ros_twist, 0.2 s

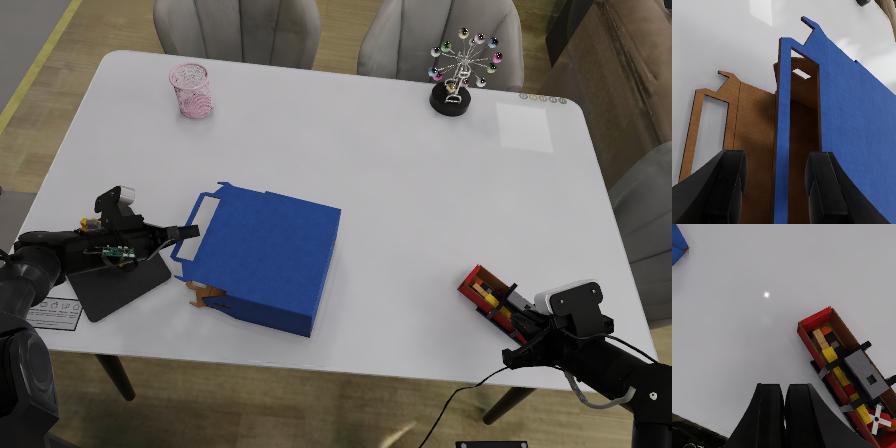R 229 -277 202, 63 24 -74, 36 -93 1, 0. L 374 261 124, 54 -64 -55, -14 -72 68, 31. Camera 6 47 814, 51 -6 -86, 3 -100 9

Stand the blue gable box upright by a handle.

right_twist: {linear: {x: 0.000, y: 0.000, z: 0.000}, angular: {x: 0.00, y: 0.00, z: 0.00}}
right_gripper: {position: 0.000}
left_twist: {linear: {x: 0.004, y: -0.001, z: 0.004}, angular: {x: 0.03, y: -0.02, z: -0.04}}
left_gripper: {position: 0.026}
